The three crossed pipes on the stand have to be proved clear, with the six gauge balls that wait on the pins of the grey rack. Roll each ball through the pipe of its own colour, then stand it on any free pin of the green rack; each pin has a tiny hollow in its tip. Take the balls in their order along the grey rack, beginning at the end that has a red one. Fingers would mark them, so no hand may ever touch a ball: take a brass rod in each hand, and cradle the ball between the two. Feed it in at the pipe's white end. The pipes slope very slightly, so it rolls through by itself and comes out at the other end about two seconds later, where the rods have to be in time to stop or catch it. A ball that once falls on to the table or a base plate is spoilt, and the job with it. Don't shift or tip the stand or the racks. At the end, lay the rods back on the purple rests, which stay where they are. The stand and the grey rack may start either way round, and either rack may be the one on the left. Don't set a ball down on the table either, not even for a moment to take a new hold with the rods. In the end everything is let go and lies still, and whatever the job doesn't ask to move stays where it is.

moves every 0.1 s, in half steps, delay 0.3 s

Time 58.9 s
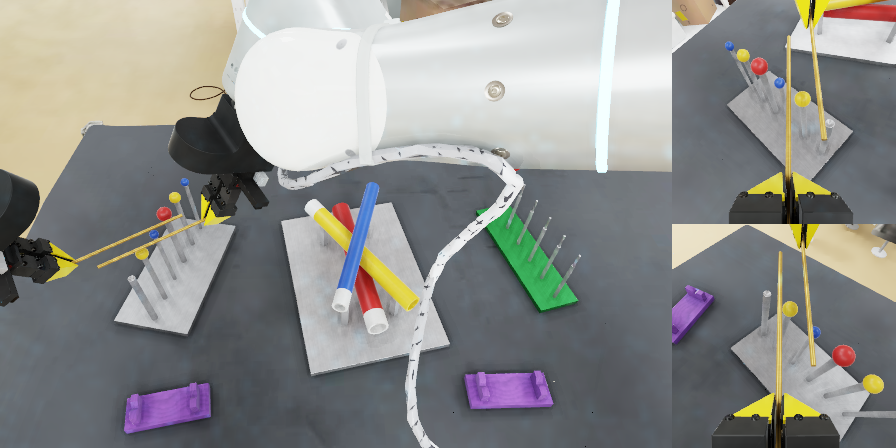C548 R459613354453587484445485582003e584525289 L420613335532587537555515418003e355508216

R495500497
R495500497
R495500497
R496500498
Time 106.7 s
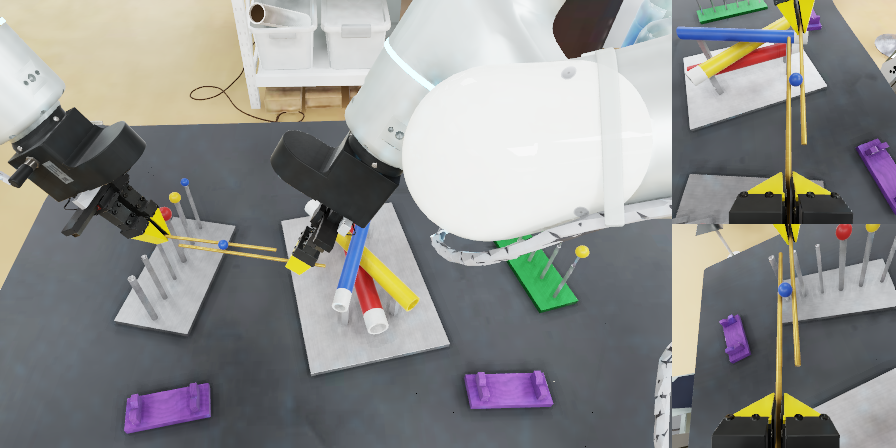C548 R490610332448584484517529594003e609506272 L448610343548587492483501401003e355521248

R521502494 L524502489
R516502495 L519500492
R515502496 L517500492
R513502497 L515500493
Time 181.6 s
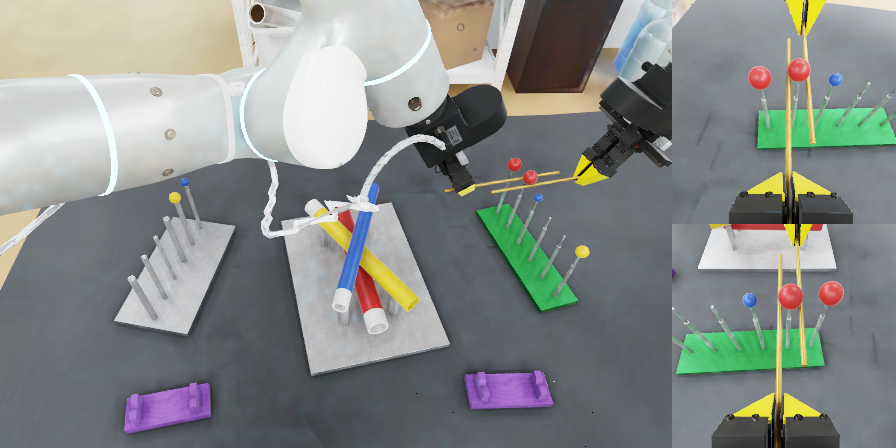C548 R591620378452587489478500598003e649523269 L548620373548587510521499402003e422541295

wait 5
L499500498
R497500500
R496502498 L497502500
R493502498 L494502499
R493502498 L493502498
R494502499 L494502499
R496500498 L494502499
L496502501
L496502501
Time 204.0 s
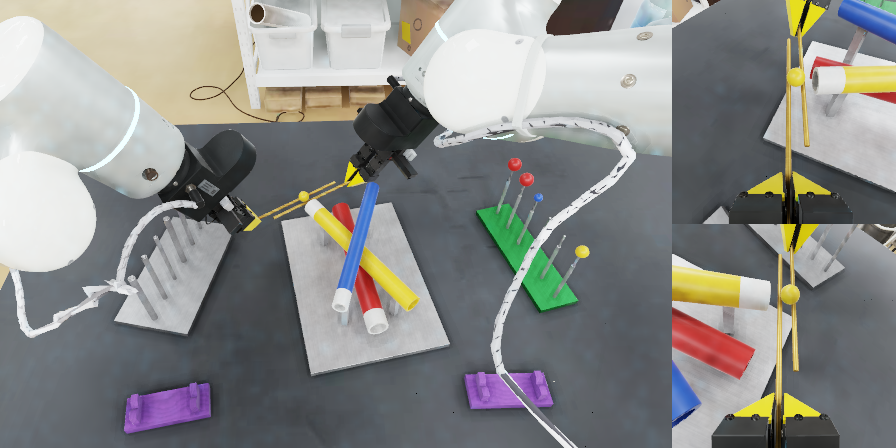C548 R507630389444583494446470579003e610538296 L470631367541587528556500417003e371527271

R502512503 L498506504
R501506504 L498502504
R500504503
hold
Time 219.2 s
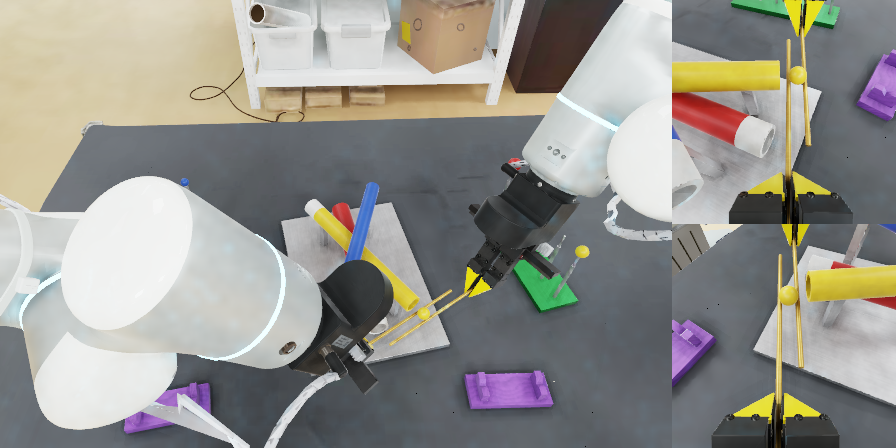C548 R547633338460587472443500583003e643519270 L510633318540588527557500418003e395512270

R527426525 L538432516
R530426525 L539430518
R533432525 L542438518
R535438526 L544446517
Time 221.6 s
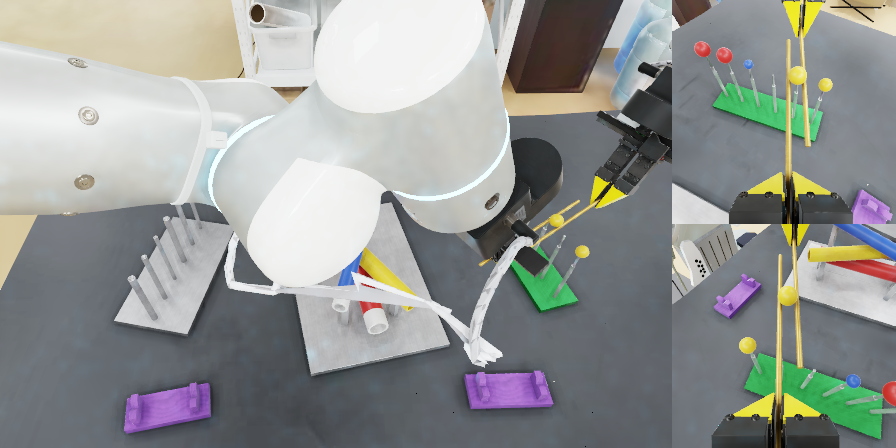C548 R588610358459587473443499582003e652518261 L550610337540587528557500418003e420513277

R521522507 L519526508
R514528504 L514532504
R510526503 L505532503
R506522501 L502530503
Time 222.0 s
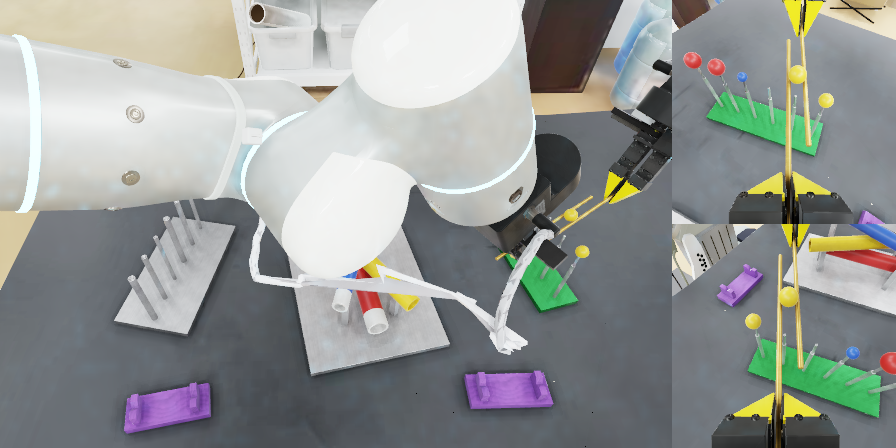C548 R593612360459587473443499582003e652519261 L556611339540587528557500417003e425515279

R503518500 L501524502
R500516500 L502520499
R500514500 L502518499
R502512499 L502516499
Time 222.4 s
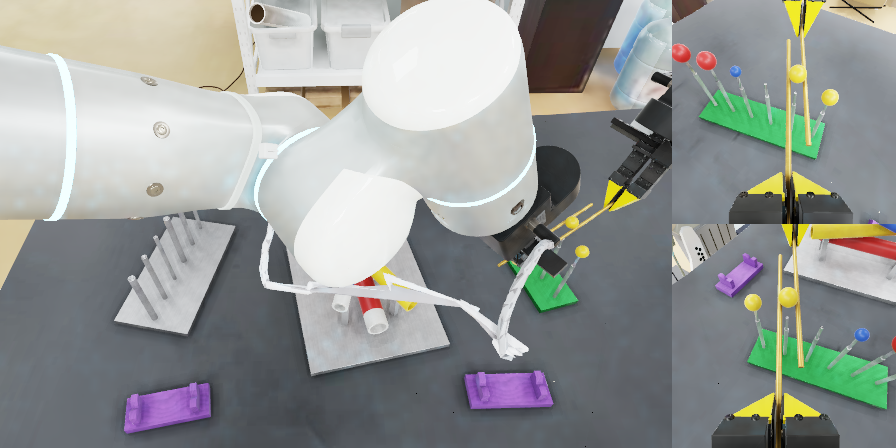C548 R595616361459587473444499583003e652520263 L557616340540587528556500417003e427518281

R502510499 L500514500
R500510500 L500514500
R500506500 L500508500
L500504500
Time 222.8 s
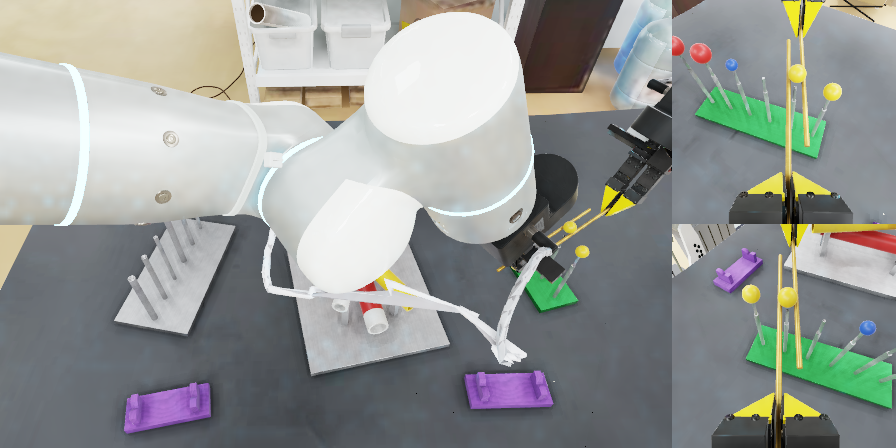C548 R595619361459587473444499583003e652521263 L558618340540587528556500417003e428519282

hold
hold
hold
hold
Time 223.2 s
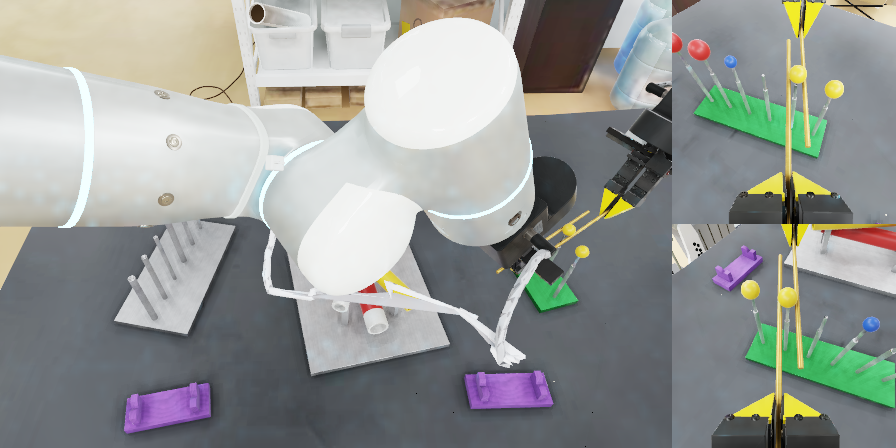C548 R595620361459587473444499583003e652521264 L558619340540587528556500417003e428520282

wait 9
L499502498
R500502500
R499502498 L499502498
R499504498 L499502496
L499504496
L498504497
hold
hold
hold
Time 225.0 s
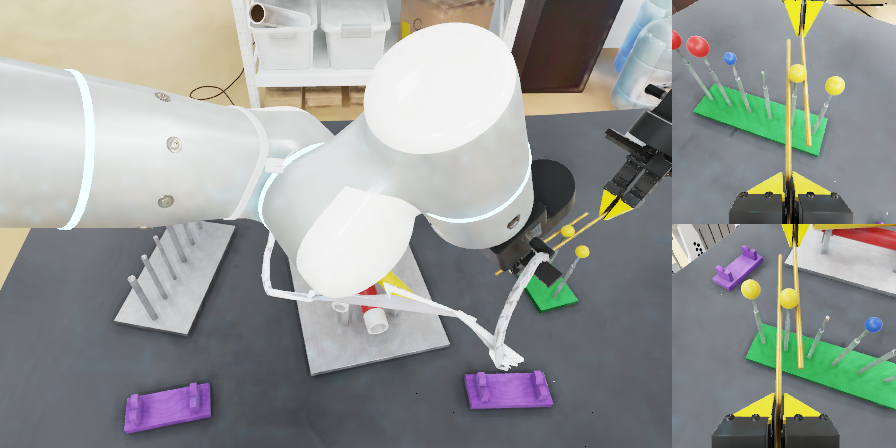C548 R595620361459587473444499583003e652521264 L557620340540587528556500417003e428520282

hold
hold
hold
hold
hold
hold
L500502500
R500502500
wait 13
R497502500 L500502500
hold
hold
hold
R502500499 L501502502
hold
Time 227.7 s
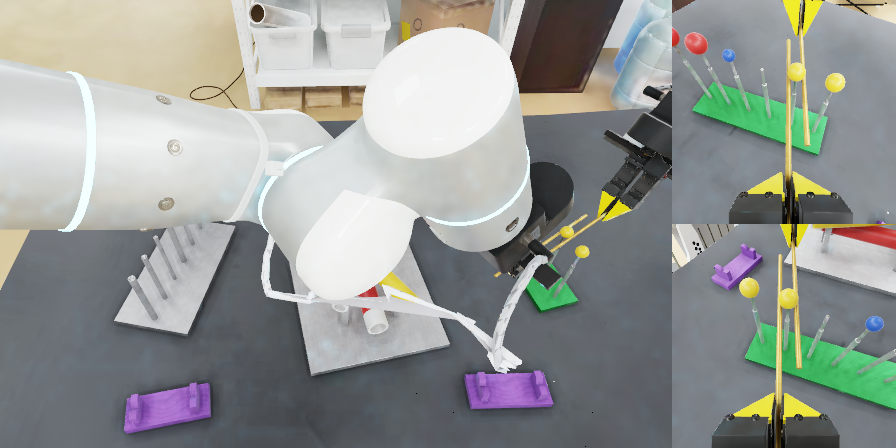C548 R595621361459587473444499583003e652521264 L557621340540587528556500417003e429520282

hold
hold
hold
hold
hold
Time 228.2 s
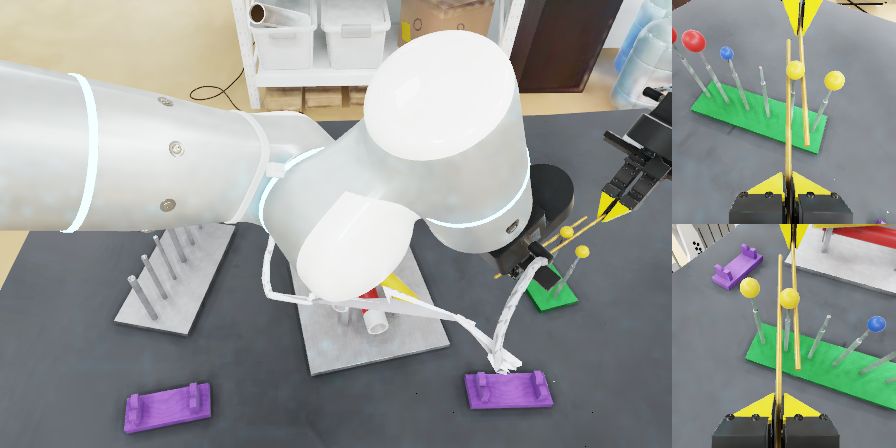C548 R595621360459587473444499583003e652521264 L557621340540587528556500417003e429520282

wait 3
R502502499 L498502501
R503502498 L498504504
R505504493 L495504507
R507504492 L495504509
R507504492 L495500509
R505502496 L496496508
R500490500 L500486503
R495478504 L503476498
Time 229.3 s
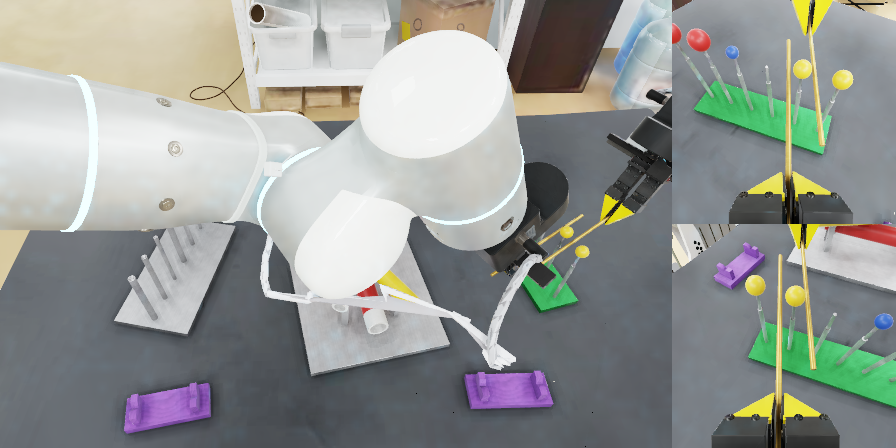C548 R596621359459587473444499583003e653521263 L557622341540587528556500417003e428521283

R494458505 L504456499
R494442505 L506442498
R494442505 L503440498
R492448503 L502446499
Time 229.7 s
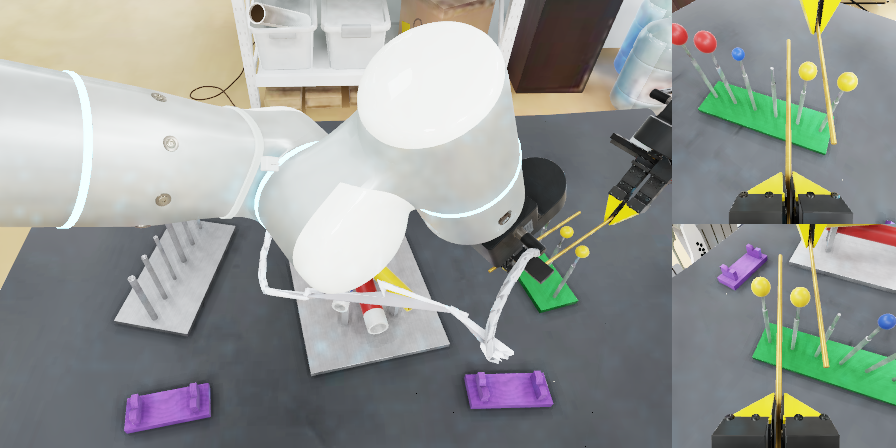C548 R596620359459587472444500583003e653520262 L556620342540588527557500417003e427520282

R484468500501502502498 L487468503502502499497
R473482498 L477484506500504500497
R453494499500506500498 L451496513499508498497
R433498499497510500498 L432498520499510498497
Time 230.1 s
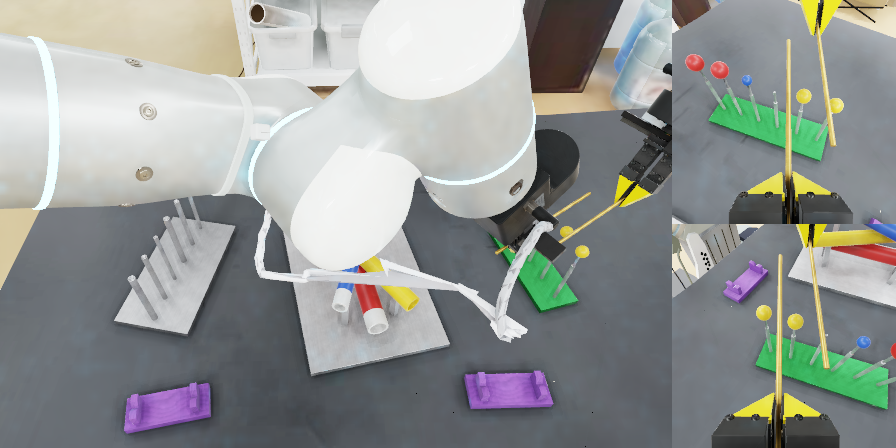C548 R596611359459587473444500583003e653518260 L556611342540587528556501417003e425517280

R435500498497506500498 L435498521
R432502497496504498498 L436496519497504500497
R429500500496506498498 L434496516499510498497
R427500501496506498498 L429496520498510497497
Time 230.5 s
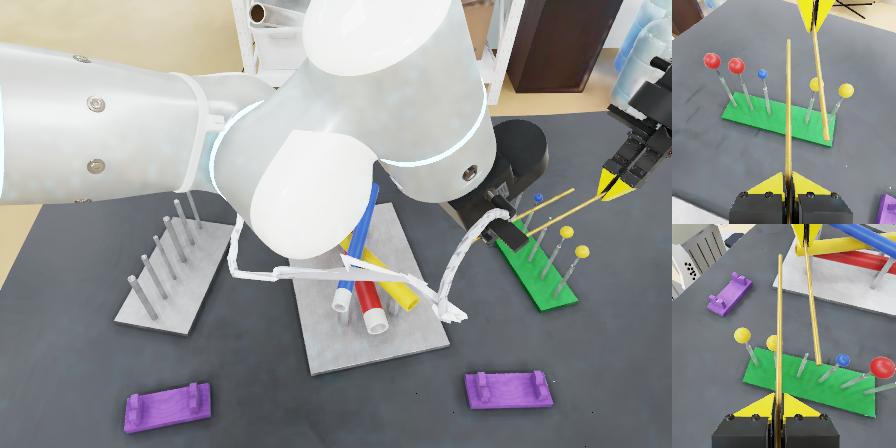C548 R588610360458587475450500587003e652517261 L547610345542587526551501414003e417517280

R424500501496508498498 L423498522496508498497
R423500502497508500498 L426496522497508500497
R426500500496506501498 L430494522499508498497
R426500500494508499498 L430494522499508498497
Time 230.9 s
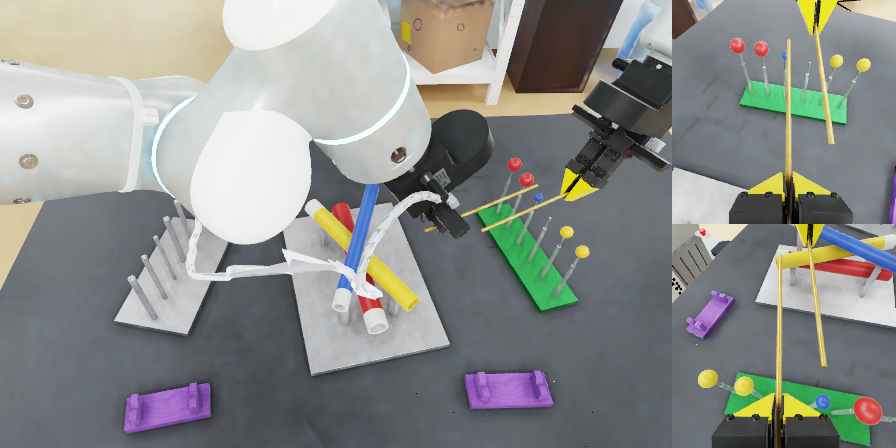C548 R576610360458587476456504590003e648517264 L534610349543587522544501410003e406519280

R424498506496508498498 L426498520499508498497
R427496507497506500498 L429496520499506498497
R425498505496508501498 L429496520498508497497
R424500504494510499498 L430496522499510498497
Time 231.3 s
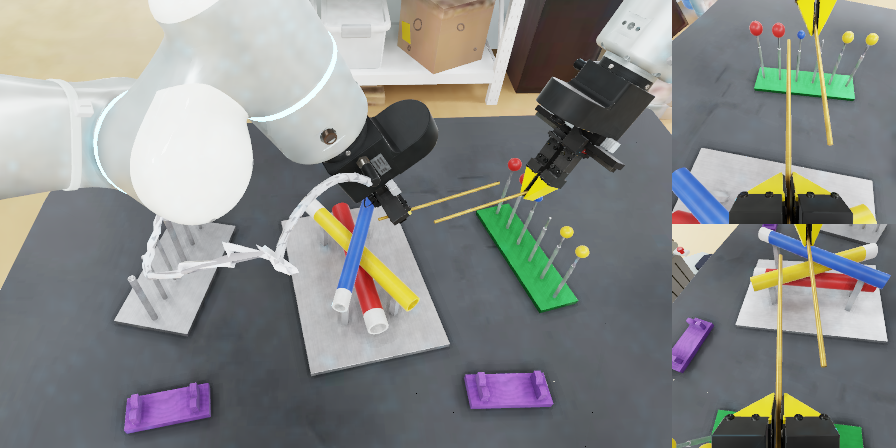C548 R563610361456587476464507593003e642516268 L521610353545587519537501407003e395521279

R426500502496508498498 L430496524499506498497
R426500502496506498498 L430494524499506498497
R426500502496508498498 L427492527499508498497
R427500504497508500498 L429492530500508497497
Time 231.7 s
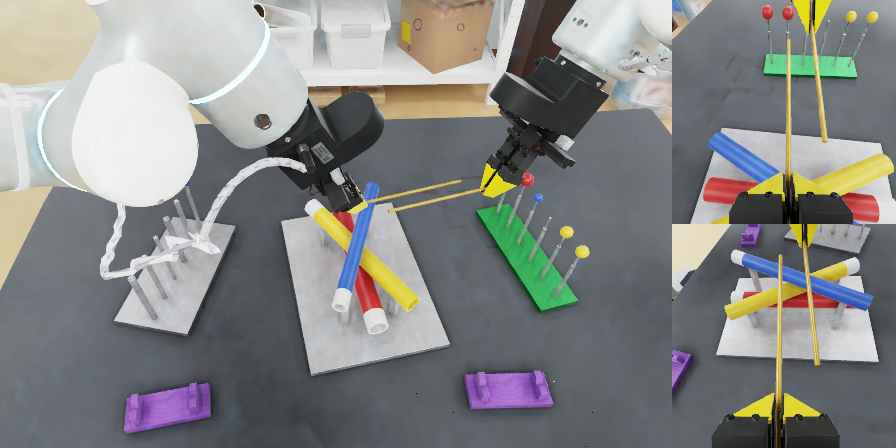C548 R550610363455586477471510595003e636516272 L507610357546587515529501404003e385523276

R426500502496508501498 L428492531500508497497
R426500502494508499498 L425494528499508498497
R427500504497508500498 L429494530500506500497
R427500504497508500498 L431492532502506499497
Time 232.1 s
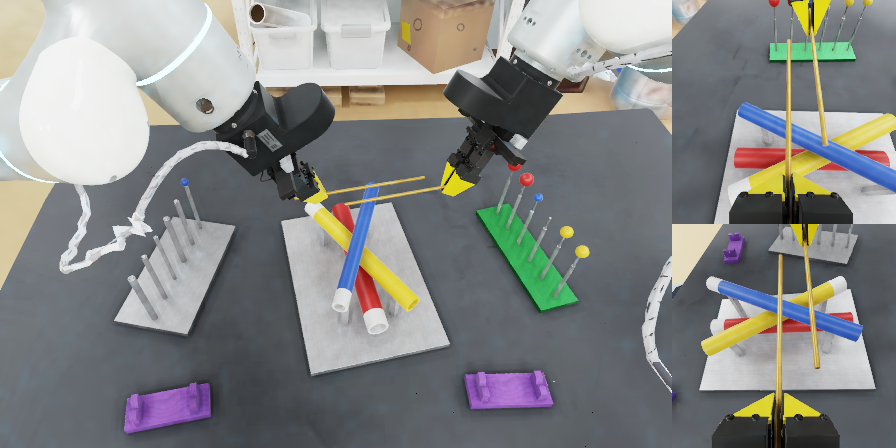C548 R537610363454586478478514597003e629516276 L494610361548587511521500402003e378525274

R427500501494508499498 L433492527500508497497
R426500502497508500498 L428492528499506498497
R424500504497508500498 L427494530500506500497
R426500500496508501498 L429492530502508499497
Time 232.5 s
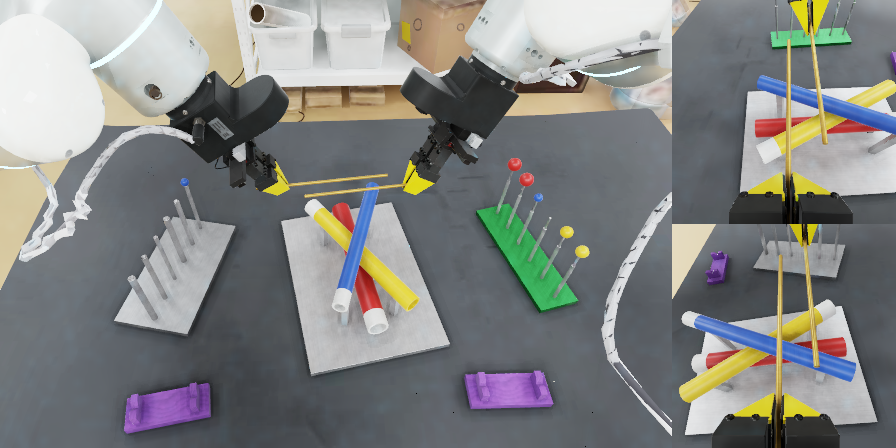C548 R525610364453585478486517597003e622517279 L481610366549587507514500401003e373526272

R426500502497510500498 L431492529500508500497
R426500502497510500498 L429492530500506500497
R422500501497508500498 L431492532502506499497
R422500501496508501498 L432494530502508499497
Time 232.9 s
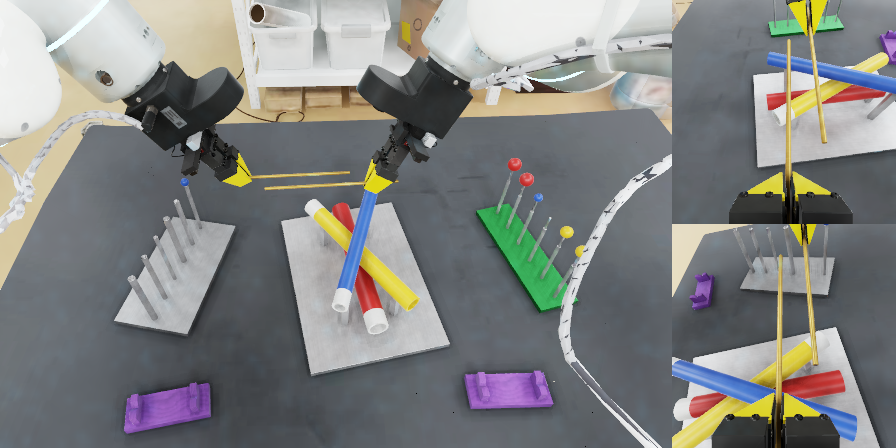C548 R512610366451585480494520598003e613518283 L468611370549587503506500400003e369528270

R423500502496508501498 L433496527499508498497
R423500502497508500498 L434494529499508498497
R420498502497508500498 L435496531502508499497
R420498499496508501498 L435496531502506499497
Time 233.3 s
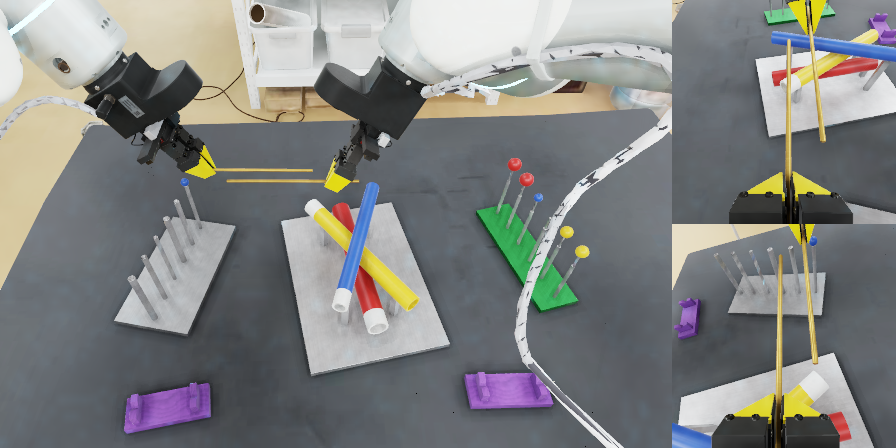C548 R498610366450584481501523597003e604519285 L455610374549587499498500400003e367530270

R421498503496508501498 L435496528500508500497
R424500504496508501498 L436498525500508500497
R429500500498508501498 L444498523502506499497
R446502499 L460498516
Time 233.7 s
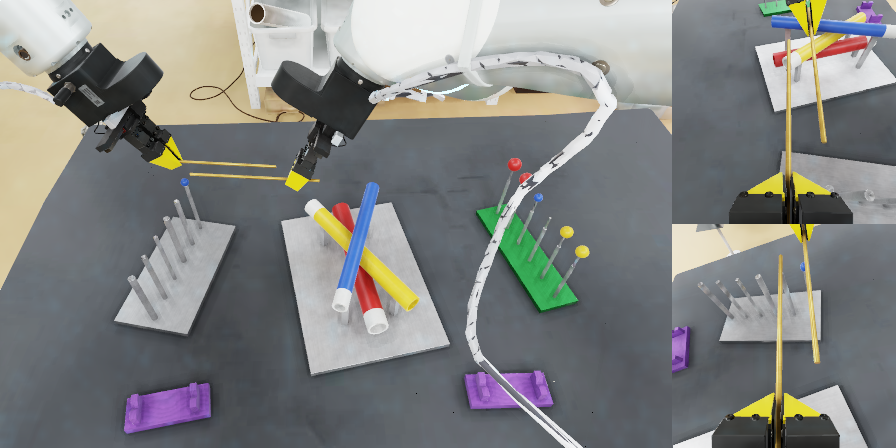C548 R485610367448584482509526596003e595521287 L442610379549587495491500400003e365532270

R456506496498502501498 L469504512499502498497
R464508500498504501498 L476508509499504498497
R466508499498504501498 L477510510500504500497
R472508497 L482508506
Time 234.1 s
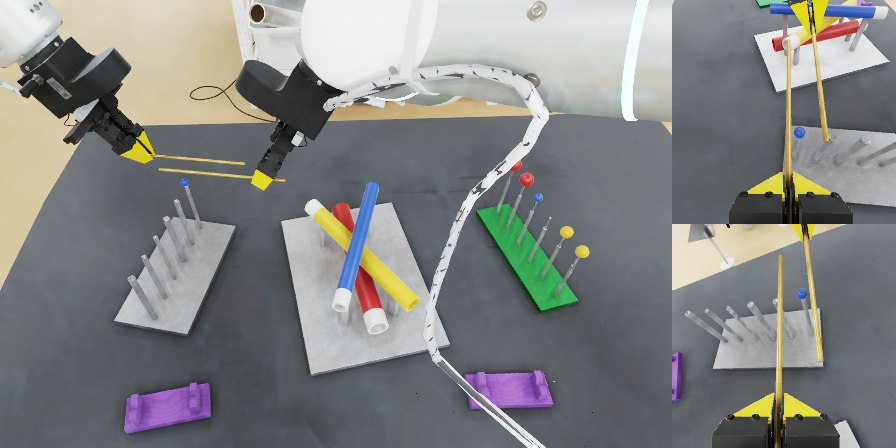C548 R474610368447583483513527595003e587523288 L432611382549587493486500401003e365534271

R478506497 L484506505
R480504498498502501498 L487506503500502500497
R483502498 L491506502
R485502497 L494506502
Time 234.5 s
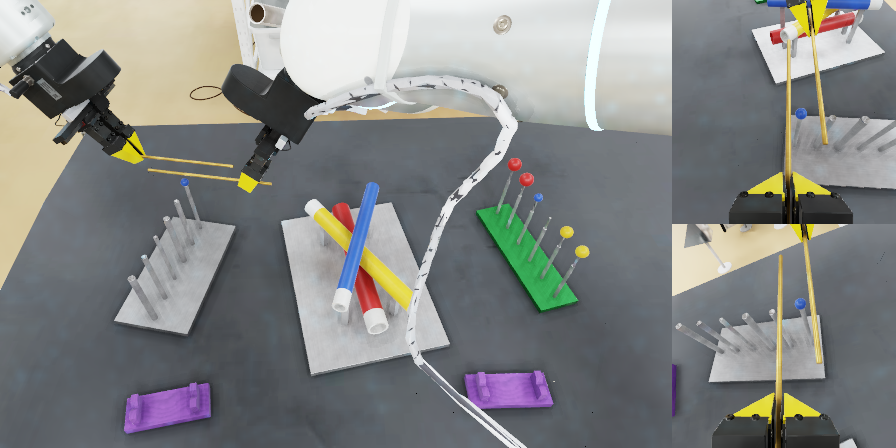C548 R469612369447583484516528595003e583525289 L428612384549587492484500401003e365536272

R485504497500502500498 L493506501
R483506498 L490506500499502498497
R485506497 L490504500
R490506497 L494502502
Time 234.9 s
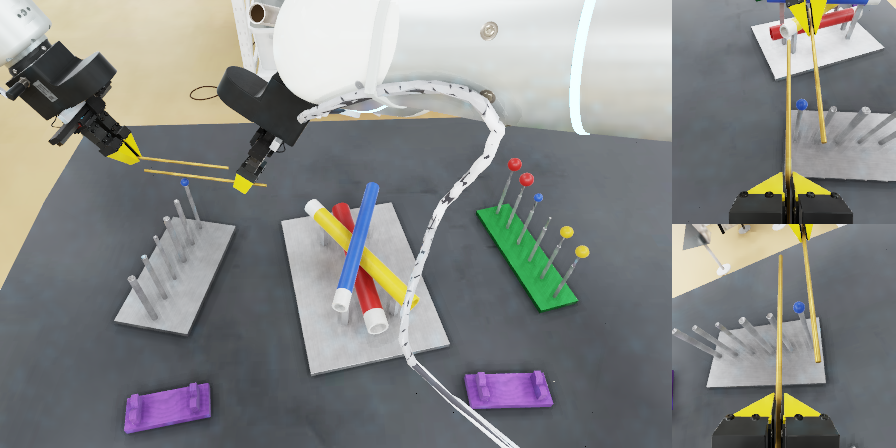C548 R467613369446583484517529594003e581526290 L426613384549587492483500401003e365537273

R493502498
R496500498
R496500498
R496500498
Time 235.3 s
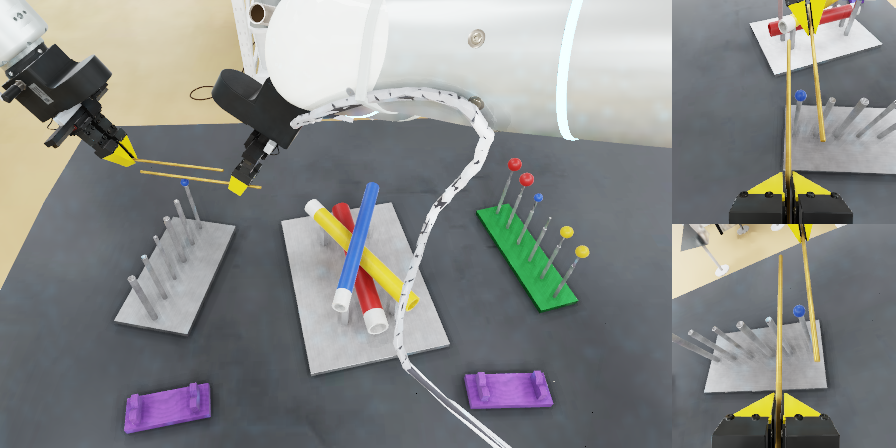C548 R466614369446583485517529594003e580527290 L424614384549587491482500402003e365538273

R496500498
hold
hold
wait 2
R499504498 L503504500
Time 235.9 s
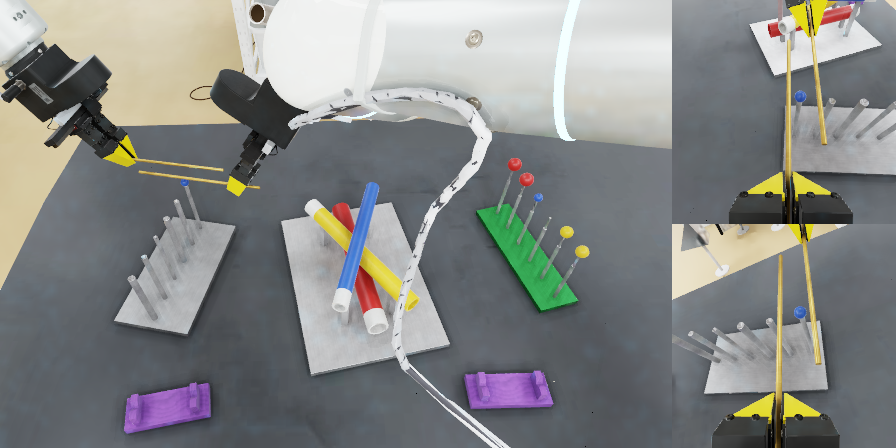C548 R465614369446583485517529594003e580527290 L425614384549587491482500402003e365538273

R500508497499500498498 L502508499499500498497
R502522499 L502520499
R503534498 L500532497
R504538499 L502536496
R506540498 L502538493
R504530502 L502528496
R504520502 L500520497
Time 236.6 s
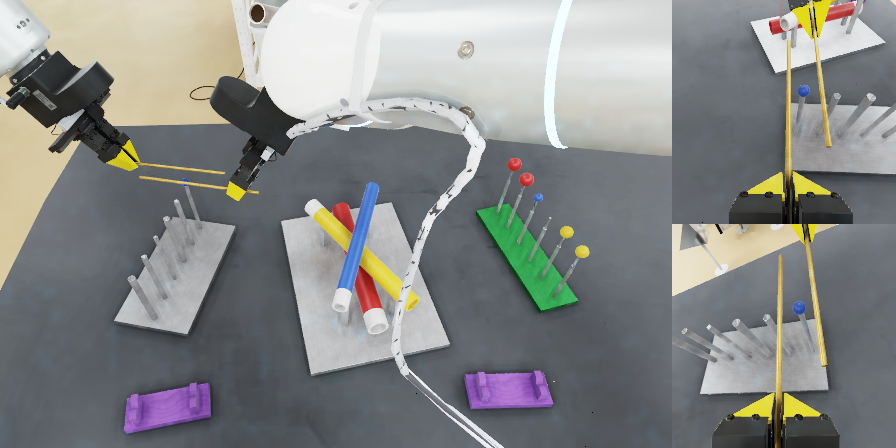C548 R465617369446583485517529594003e579528290 L425618385550586491483500402003e364539274

R502508506 L499510496
R503502510 L495504494
R504500512 L494502489
R504502512 L494500489
